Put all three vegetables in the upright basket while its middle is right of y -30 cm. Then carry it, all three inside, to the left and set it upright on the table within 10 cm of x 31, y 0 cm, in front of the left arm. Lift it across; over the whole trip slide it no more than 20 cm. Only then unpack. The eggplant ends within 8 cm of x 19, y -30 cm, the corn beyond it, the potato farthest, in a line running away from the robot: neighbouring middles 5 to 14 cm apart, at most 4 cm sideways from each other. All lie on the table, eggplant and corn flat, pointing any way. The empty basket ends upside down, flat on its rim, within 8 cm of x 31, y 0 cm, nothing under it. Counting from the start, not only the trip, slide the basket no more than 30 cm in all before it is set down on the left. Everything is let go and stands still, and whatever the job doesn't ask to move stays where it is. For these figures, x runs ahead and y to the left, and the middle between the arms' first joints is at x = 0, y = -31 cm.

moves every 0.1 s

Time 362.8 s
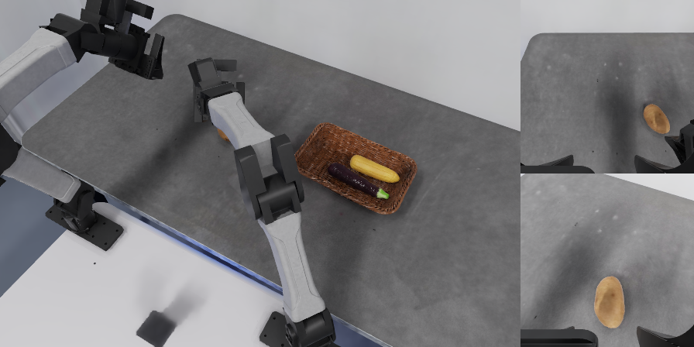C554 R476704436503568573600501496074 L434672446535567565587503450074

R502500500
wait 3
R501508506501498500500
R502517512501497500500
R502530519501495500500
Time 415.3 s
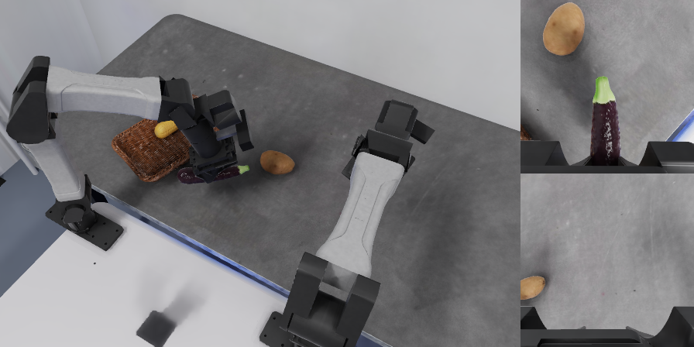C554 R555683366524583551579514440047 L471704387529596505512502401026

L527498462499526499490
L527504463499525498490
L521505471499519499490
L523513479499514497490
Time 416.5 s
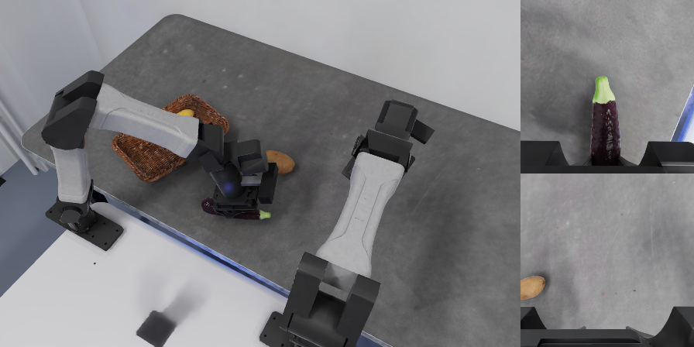C554 R555683366524583551579514440047 L482722374527596496482501402026

L510511493499502497490
L509509492499502497490
L509509492499502497490
L508509492499502497490
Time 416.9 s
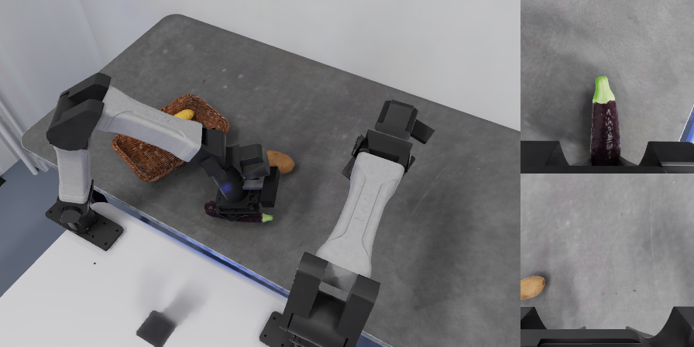C554 R555683366524583551579514440047 L484725374528596496481501402026

L507510493499502498490
L506507493
L505504493
L505501493
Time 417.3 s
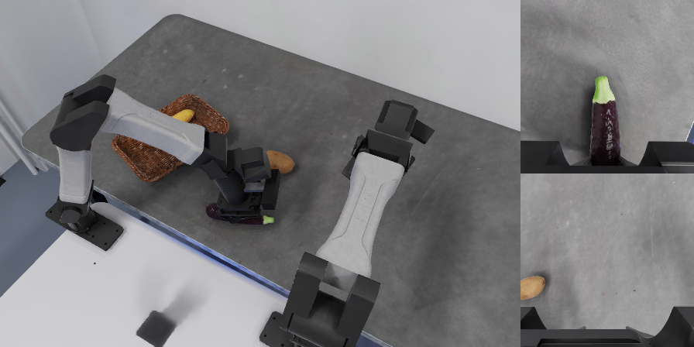C554 R555683366524583551579514440047 L485727374529596496481501402026

L504500493
L504500493
L504500493
L503500494
L502500497
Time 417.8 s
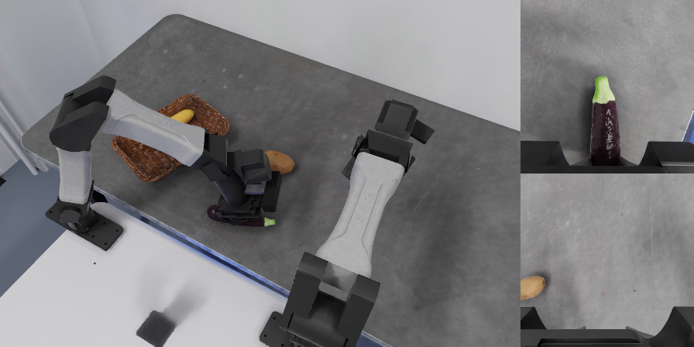C554 R555683366524583551579514440047 L485727373530595495480501402026

hold
hold
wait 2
L500500500500500500531
L500500500500500500531
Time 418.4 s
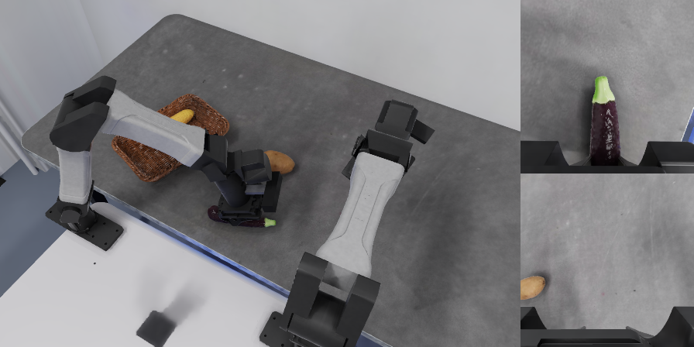C554 R555683366524583551579514440047 L486727372530595494479501402037

L500499501500500500529
L500499500500500500508
L497487501
L494474502
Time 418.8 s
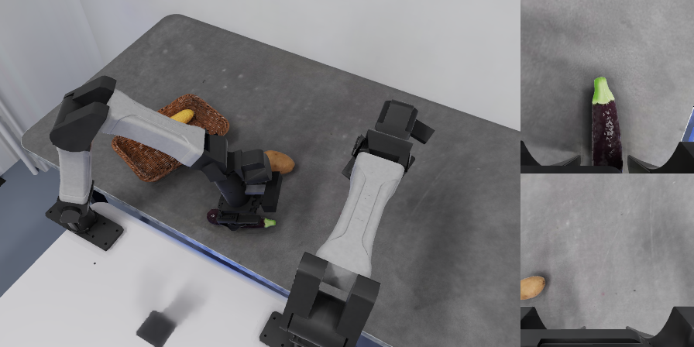C554 R555683366524583551579514440047 L485727372530595494479501402056

L489453503
L486432503
L483417512501497497500
L477415521502493497500
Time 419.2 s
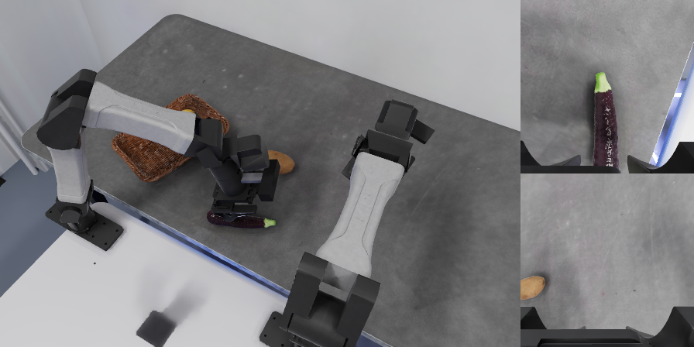C554 R555683366524583551579514440047 L483713373530595495480501402056

L467439532504488500500
L461464540505485504500
L459481541505483506500
L460489543506482506500
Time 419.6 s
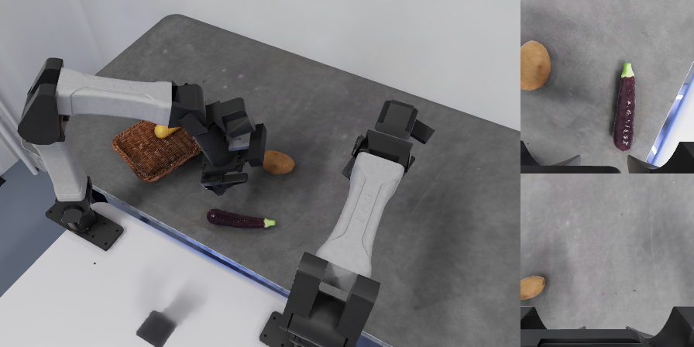C554 R555683366524583551579514440047 L477702383532595500492502400056

L460492543506481505500
L463491542507481504500
L465490542507481503500
L465490542508481502500
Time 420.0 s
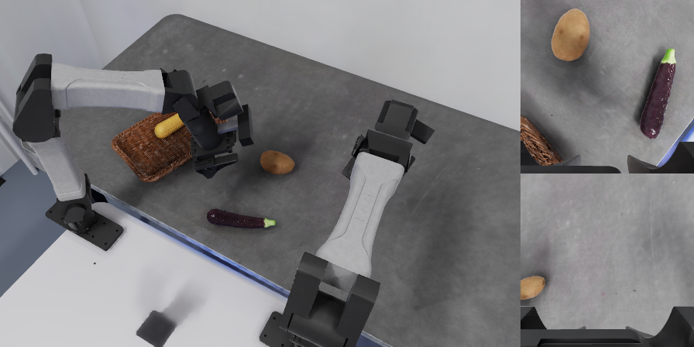C554 R555683366524583551579514440047 L469703396527596508509506401056

L465491541508481502500
L465491541508481502500
L467490542508481502500
L469490541508481501500
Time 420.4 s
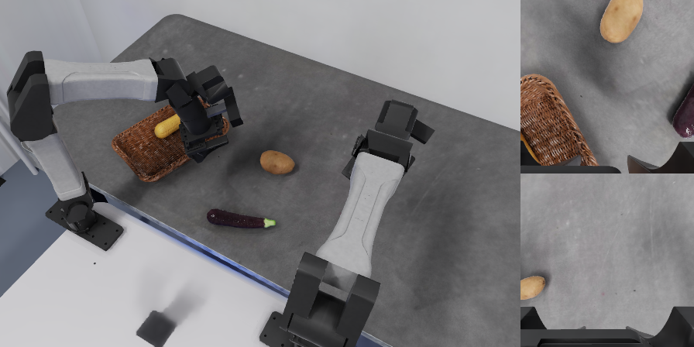C554 R555683366524583551579514440047 L461703408523596517525511404056

L468490541508481501500
L468490541508481501500
L471490541509481501500
L471490542509481501500
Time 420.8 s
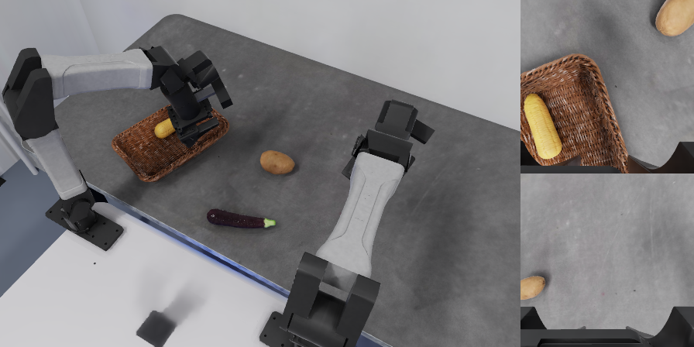C554 R555683366524583551579514440047 L453704420516596524541515410056

L473490542510481500500
L475491540509482500500
L482491531508486500500
L486492527507488500500
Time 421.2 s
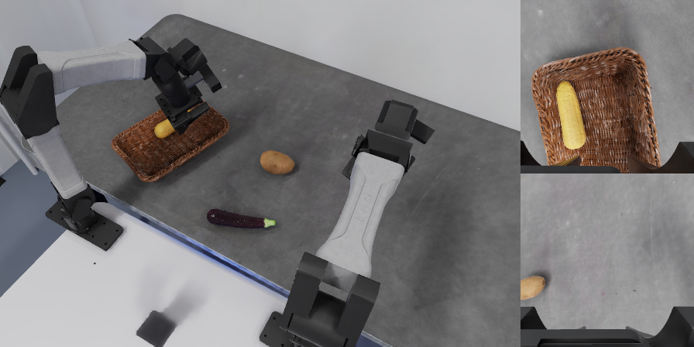C554 R555683366524583551579514440047 L446703430512595530553520418056

L488493525507489500500
L489493526507489501500
L489493525507490501500
L492491522506491500500
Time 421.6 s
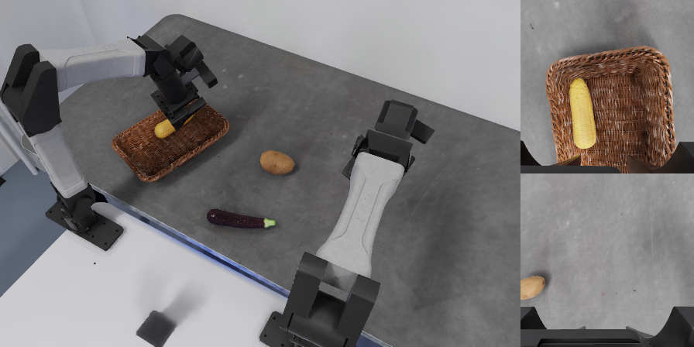C554 R555683366524583551579514440047 L443704434508594532558522421056

L494489521506492499500
L495488521506492499500
L495489520507492499500
L495490519506492500500
